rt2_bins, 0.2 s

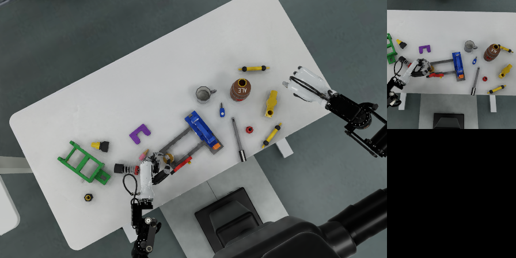R 408 -352 254, 4 37 -93, 93 32 17, 26, tips -67 133 179, -67 175 195, -65 125 143, -84 131 131, -103 137 120. L 421 118 78, 16 -99 0, 99 16 1, 12, tips 39 118 194, 42 165 208, 45 124 155, 66 127 146, 87 134 139. Camera 343 54 1395, 9 -5 -99, -48 -88 0

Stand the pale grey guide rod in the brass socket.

0 128 128 128 128 128 128 172 128 128 128 128 128 128 128 128 128 128 128 128 128 128 128 128 128 128 128 128 128 255 128 128 128 128 128 128 128 128 128 128 128 128 128 128 128
